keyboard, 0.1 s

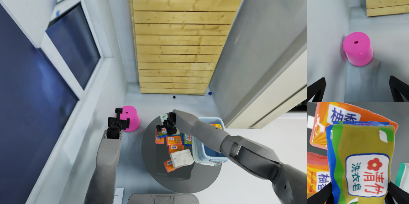R 103 884 410, -14 99 -3, -28 -1 96, 63. L -235 741 434, -8 62 78, 99 15 -1, 89. Base. Camera 942, -1 78 62, 100 1 0

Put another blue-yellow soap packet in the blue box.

R> a2 r2 s5 q1 x20
